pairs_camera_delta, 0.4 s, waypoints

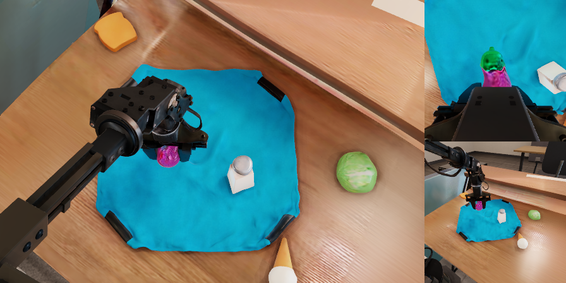R -57 12 705, 1 39 92, 100 7 -4, 33. Camera 754, 0 -38 -93

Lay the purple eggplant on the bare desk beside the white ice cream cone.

position x=+151 y=+67 z=-39 rotation rx=-0.2 ry=+3.4 rz=+9.3 grip=-33
